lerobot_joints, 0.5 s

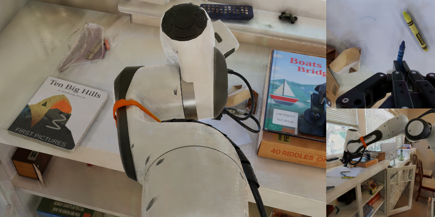R joints 0 32 13 -81 -17 140 16, 815 131 60, 47 1 -88, -5 100 -1, 6. Camera 137 4 761, 64 19 -75, 29 -96 0
{"j1.pos": 0.1, "j2.pos": 31.6, "j3.pos": 12.7, "j4.pos": -80.6, "j5.pos": -16.9, "j6.pos": 139.5, "j7.pos": 16.1, "grip.pos": 7}

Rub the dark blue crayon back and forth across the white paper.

{"j1.pos": 0.3, "j2.pos": 38.6, "j3.pos": 14.1, "j4.pos": -71.9, "j5.pos": -15.9, "j6.pos": 136.9, "j7.pos": 12.8, "grip.pos": 0}
